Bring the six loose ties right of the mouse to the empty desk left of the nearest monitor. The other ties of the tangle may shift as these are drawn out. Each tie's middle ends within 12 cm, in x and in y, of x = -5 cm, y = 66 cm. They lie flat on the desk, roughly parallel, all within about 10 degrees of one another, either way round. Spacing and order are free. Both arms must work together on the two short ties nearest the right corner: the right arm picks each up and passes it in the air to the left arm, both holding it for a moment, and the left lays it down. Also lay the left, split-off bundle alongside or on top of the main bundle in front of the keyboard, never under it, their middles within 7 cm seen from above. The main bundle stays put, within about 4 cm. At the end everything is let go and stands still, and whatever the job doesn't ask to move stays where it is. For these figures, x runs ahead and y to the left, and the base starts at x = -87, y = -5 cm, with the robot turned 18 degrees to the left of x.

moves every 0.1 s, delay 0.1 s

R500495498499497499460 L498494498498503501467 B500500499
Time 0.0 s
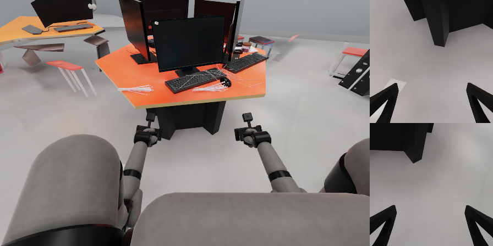C546 R589656382515566574597478501089e579603265 L452657382490567574598518497090e458603265

R499490497497493498460 L497487498497506502466
R500478493494486495460 L492473494494513505480
R500472488491481493473 L489464490491519507500
R503465487491478491489 L483452492491522509500
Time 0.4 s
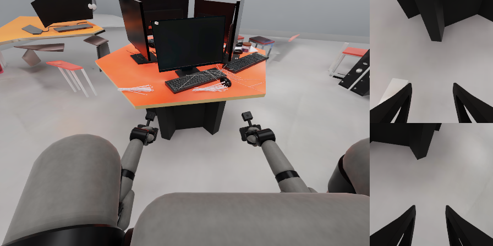C546 R588650378506571570594473520030e588599263 L452650378499574568595522478055e449598264

R504463488490478490500 L481450492490522510500
R503462488490477490500 L483452490489522510500
R503462488490477491500 L483453489489523509500
R504461488490477491500 L481452489489522510500
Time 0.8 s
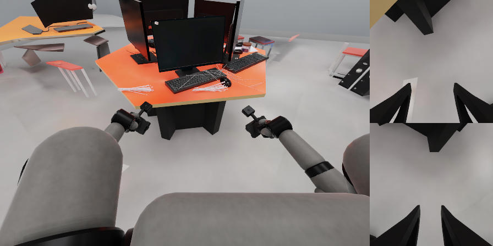C546 R588637373493580559578468553027e606585263 L446632374510584554579526445056e429580265

R504462487490478490500 L479452488489522510500
R503460487491477490500 L478456485490523509500
R503460488491477490500 L471461481490522510500
R509463487491477490500 L466470474489522510500
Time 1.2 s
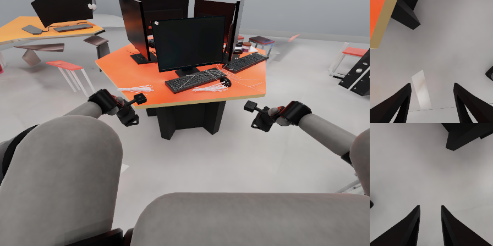C546 R587624366486590542553471580027e618564265 L438616367514592536554524419056e417556265

R512465487491477490500 L465474472489522510500
R521473484491478489500 L462476471489521511500
R526480482491478490500 L462476471489521511500
R532486479490478490500 L460474471489521510500
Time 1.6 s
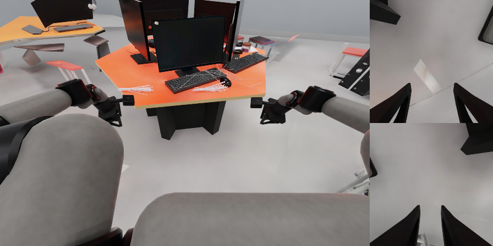C546 R592613360485596526519477596027e623547263 L427609355511598516521514403056e412538260

R536488478489478489500 L460474471489521510500
R535486479490478489500 L465477476491517509500
R534485481491478490500 L471481481493514508500
R536484479492482491500 L482487489496508505500
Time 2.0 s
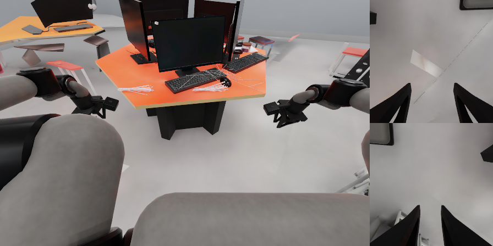C546 R604610350492599507483492598027e625535260 L415601344503600501493501400056e412526256

R539484477493485492500 L490491496498503503500
R542482474496491495500 L495494500
R544480472499497497500 L496495501
R536485478 L497496501
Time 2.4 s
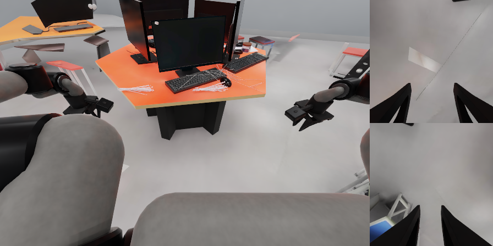C546 R620604340498600500468499595027e625525256 L413600343501600499490499401056e412524256

R526490483 L497496501
R510494494 L497496501
R503496499 L497496501
R500497502 L497496501
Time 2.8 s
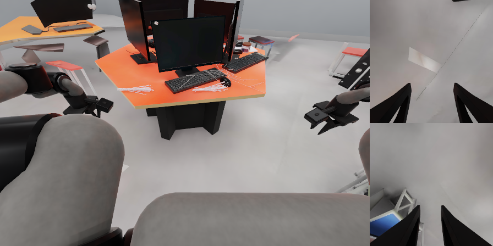C546 R627602335500600500469500595027e624517252 L413600343501600499490499401056e412524255

R499497502 L498497501
R499497502 L499498500
R499498502
hold
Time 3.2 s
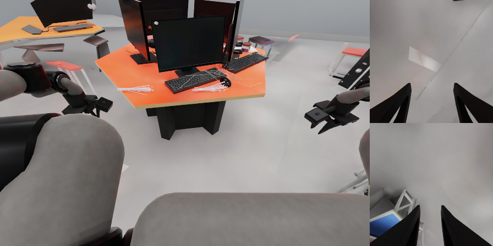C546 R627601336500600500469500595027e624517253 L412599343500600499490499401056e412524256

hold
B505499501
B509497502
B514496503
B517494503
B518493503
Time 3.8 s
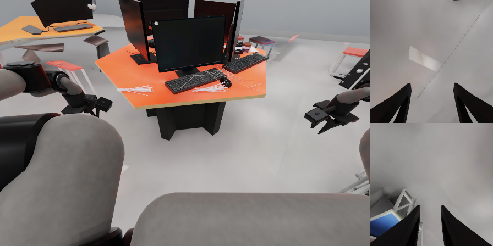C546 R627601337500600500469500595027e624517254 L412599344500600499490499400056e413523256

B518493503
B518493504
B518493504
B518493504
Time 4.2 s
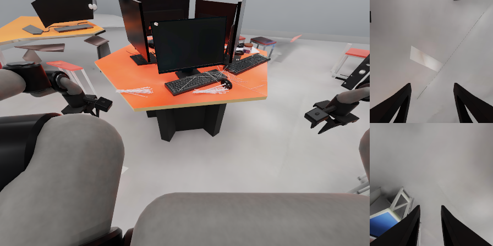C546 R627603336500600500469500595027e624518253 L412601345500600499489499401056e412525257

B518493503
B517493503
B517494503
B517494503
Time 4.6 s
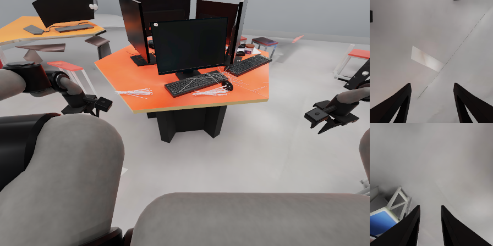C546 R623602339500600500469500595027e620518256 L408600347500600499490499401056e408525259

B518494504
B518493504
B518493504
B518493503
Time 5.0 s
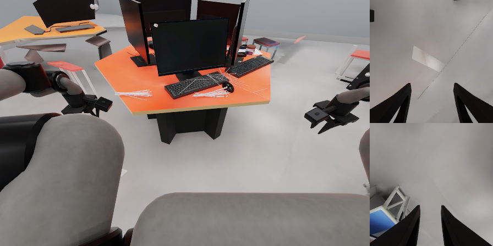C545 R622601342500600500470500595027e619516259 L408598351500600499489499401056e407523263

B518493503
B518493503
B518493504
B518493504
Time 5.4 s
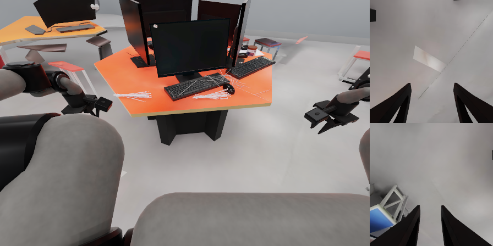C546 R618604339500600500468500595027e616519256 L403601346500600499491499400056e404526258

B518493504
B518493503
B517493503
B517493503
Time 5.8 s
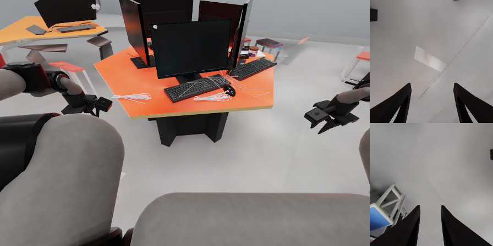C546 R624602340500600500470500595027e621518257 L410600350500600499489499401056e409525262

B517493504
B518494504
B518494503
B518494503
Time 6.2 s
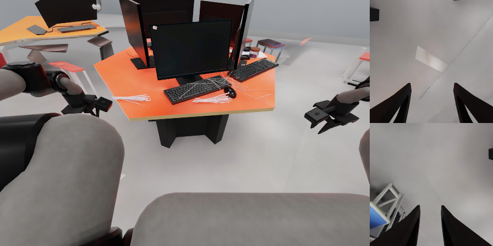C546 R621603336500600500469500595027e618519253 L407601345500600499489499401056e406525257

B518493503
B518493504
B518493504
B518493504
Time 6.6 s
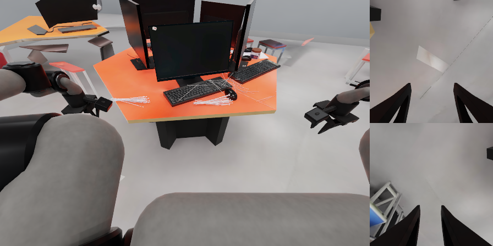C546 R619604341500600500469500595027e616520258 L405602349500600499490499401056e405526262

B518493504
B518493503
B517493503
B517493503
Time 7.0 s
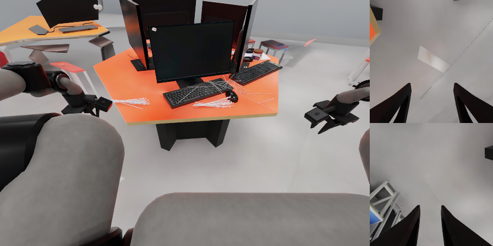C545 R621602339500600500469500595027e619518256 L407600347500600499490499401056e407524259

B517493504
B518493504
B518493503
B518493503
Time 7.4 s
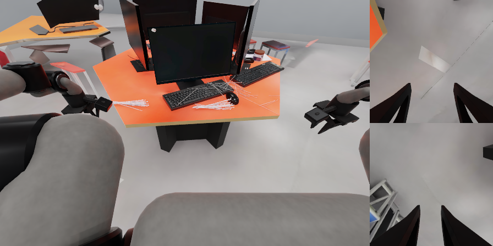C546 R623600337500600500469500595027e620516253 L408598345500600499490499401056e408523257

B518493503
B518494503
B518494504
B518494504
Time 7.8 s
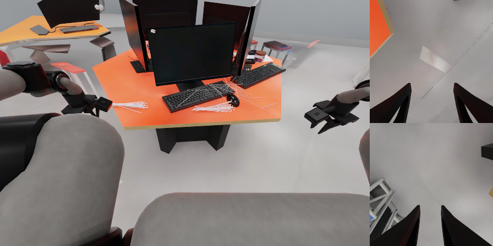C546 R624602339500600500469500595027e621518255 L409600346500600499490499401056e410524259

B517493504
B517493504
B517493503
B518493503
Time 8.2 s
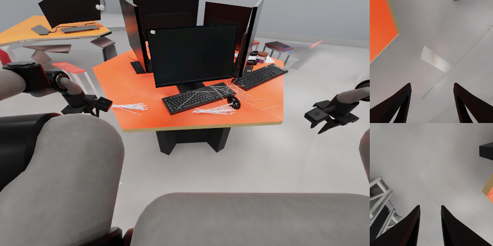C546 R618599337500600500470500595027e614515254 L404597346500600499489499401056e403521259

B518493503
B518493503
B518493504
B518493504
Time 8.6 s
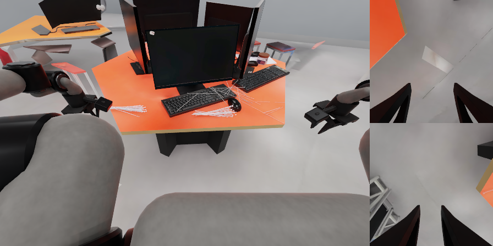C545 R622597339500600500469500595027e620513255 L408595346500600499490499401056e408520258

B518493504
B518493503
B518493503
B517493503
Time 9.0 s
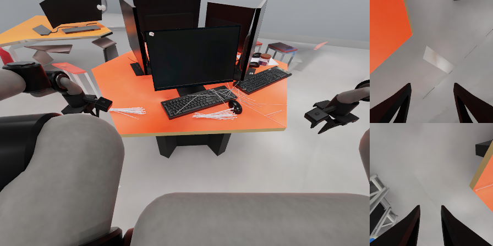C546 R624600336500600500469500595027e621515253 L410597345500600499490499401056e410522257

B517493504
B517493504
B518494504
B518494504
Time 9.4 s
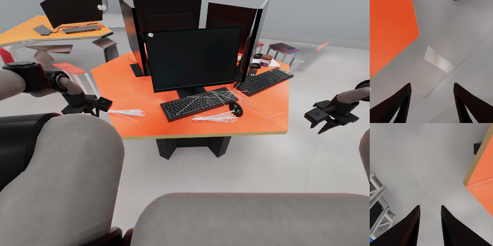C546 R623603341500600500469500595027e620518257 L408601348500600499490499400056e409525260

B518494503
B518493503
B518493503
B518493503
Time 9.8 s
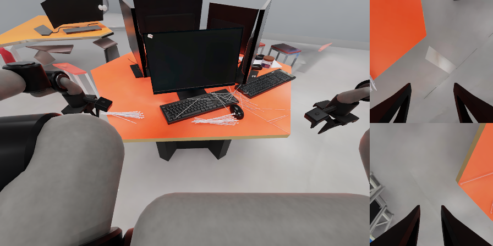C546 R625602340500600500470500595027e622518257 L411600350500600499489499401056e410524262

B518493504
B517493504
B517493504
B517493503
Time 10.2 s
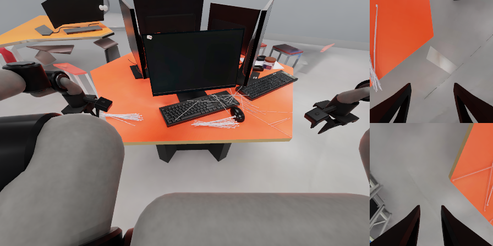C546 R623602337500600500469500595027e620518254 L409600345500600499490499401056e409525258

B517493503
B518493503
B518493503
B518493504
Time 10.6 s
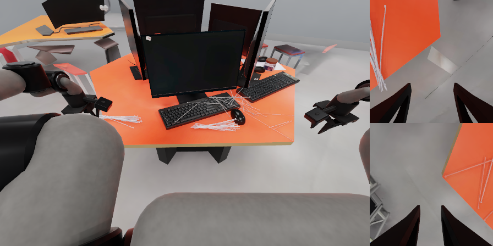C546 R623601339500600500469500595027e620517256 L409599347500600499490499401056e408523259

B518493504
B518493504
B518493503
B517493503
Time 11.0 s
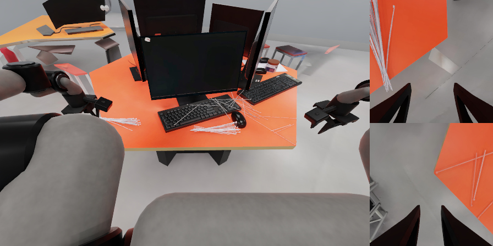C546 R623603339500600500469500595027e620519255 L409601347500600499490499401056e409526259

B517493503
B517494504
B518494504
B518494504
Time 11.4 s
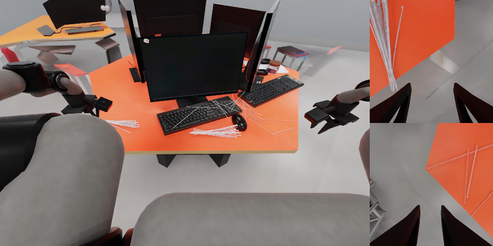C546 R627602336500600500469500595027e624517253 L412599344500600499490499400056e413524256

B518493503
B518493503
B517493503
B517493504
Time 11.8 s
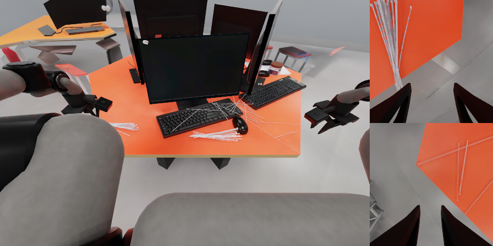C545 R623602338500600500470500595027e620517255 L409599349500600499489499401056e408524261

B517493504
B518493504
B518493503
B518493503
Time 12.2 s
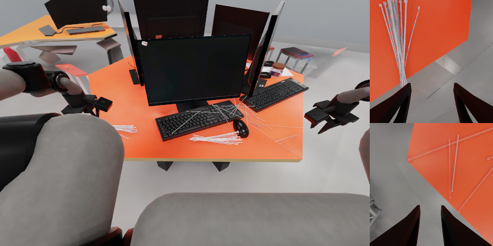C545 R627603338500600500469500595027e625518255 L413600346500600499490499401056e413525258

B518493503
B518493504
B518493504
B517493503
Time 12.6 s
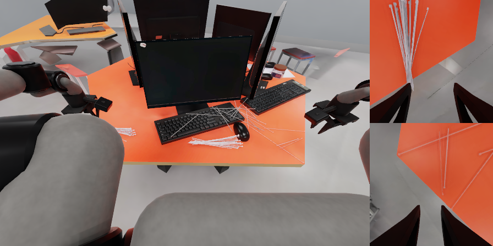C546 R625603342500600500470500595027e621519259 L411601353500600499489499401056e410525265

B517493503
B517493503
B517493504
B518493504
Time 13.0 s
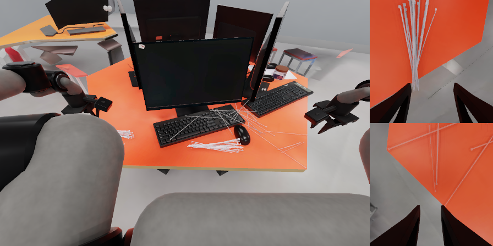C546 R621603335500600500468500595027e619519252 L406601341500600499491499400056e407526253

B518493504
B513495503
B508497501
hold
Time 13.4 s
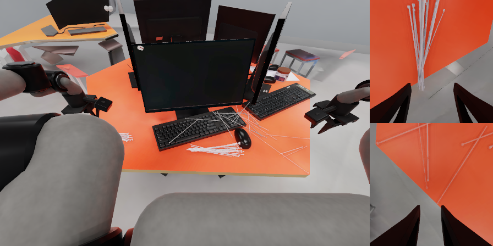C546 R622603339500600500470500595027e619519256 L408600349500600499489499401056e407525261

hold
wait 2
R502506499498500503500 L499506503500501500500
R504511498497499507500 L498512506500503500500
R509525496494497514500 L497525510500506499500
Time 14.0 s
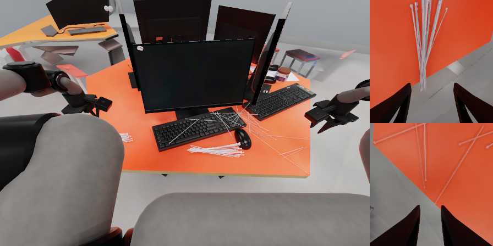C546 R623603340496600500469498595027e619524257 L407601351499600501487501401056e407529262

R511538493491495520500 L498537511499507498500
R509542492491496520490 L500534507498505498500
R502538493492497518490 L503523504499504498500
R497521498496498511495 L502509503
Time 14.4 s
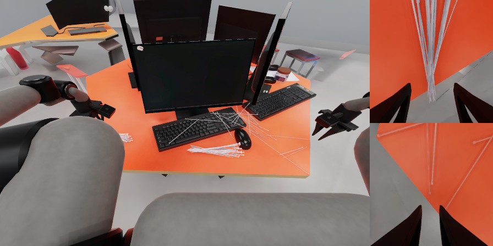C546 R628616337472595488463501593016e620540263 L406613353501600499479500402056e406540265

R496510500499499505500 L499501502
R497500501
R501498500e499495503
R502499500e499494503
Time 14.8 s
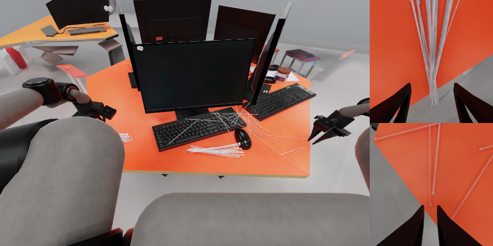C546 R627619337468594486462501593016e619547265 L406613354501600500479500402056e406541265

hold
hold
hold
R499502499
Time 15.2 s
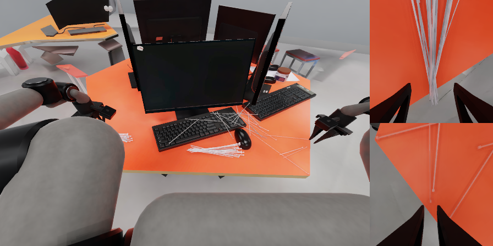C546 R627618337468594487462500593016e619546266 L406613354501600500479500402056e406542265

hold
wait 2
L500505500
L500510499
L501520499499500500500
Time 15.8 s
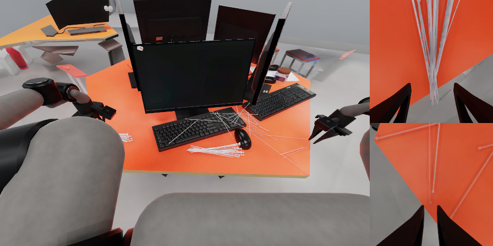C546 R627618337468594487462500593016e619546266 L406613354500600500479500402056e407543265

L501529498
L502532498
L503530498
L502520499
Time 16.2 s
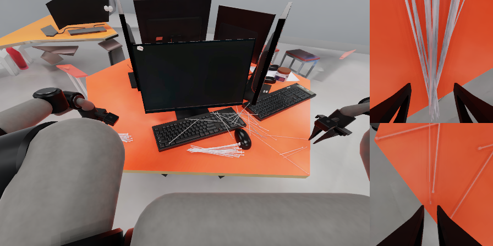C546 R627618337468594487462500593016e619546266 L405624354500600499479499402056e407549266

L503513500
L501506500501500500460
L502504500501500500460
L502503499500500500460
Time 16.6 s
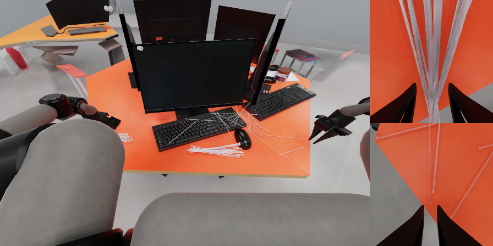C546 R627618337468594487462500593016e619546266 L405627354500600500479500402024e408551266

L501502499500500500477
L501501499500500500478
L500500499500500500478
L499491500
L497482500
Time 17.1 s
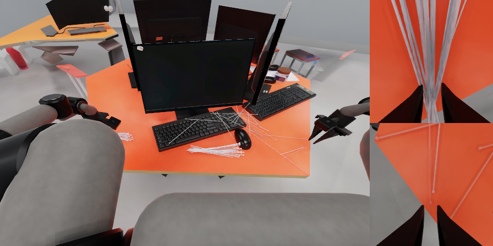C546 R627618337468594487462500593016e619546266 L405626354500600500479500402023e408550266

L496475500
L495470503
L497477503
L499487501e500487501
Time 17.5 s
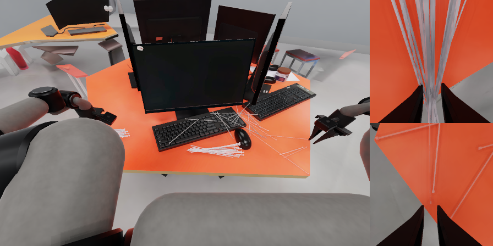C546 R627618337468594487462500593016e619546266 L403618355500600500479500402023e407546266

L502496499e500491501
L502498500
L500496503
L500497502
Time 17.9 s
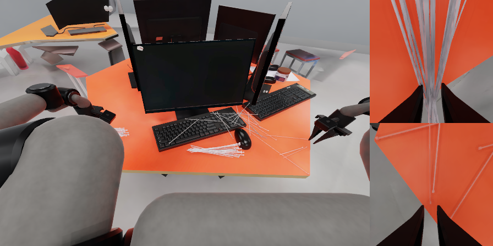C546 R627618337468594487462500593016e619546266 L403617354500600498478498402023e407544266

L500498501
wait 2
L501498501
L501498501
hold
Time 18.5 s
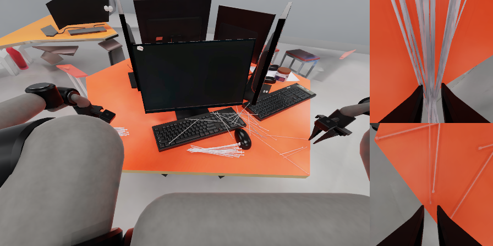C546 R627618337468594487462500593016e619546266 L403617354500600499479499402023e407544266

hold
hold
hold
hold
hold
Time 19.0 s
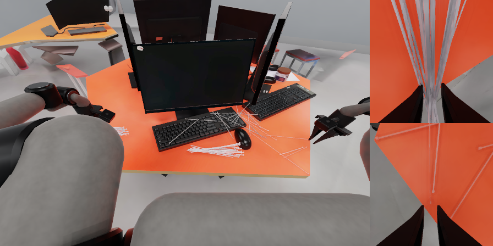C546 R627618337468594487462500593016e619546266 L403617354500600499479499402023e407542265

hold
L507499496
L514498492
L530495481
L541495472
L548494467
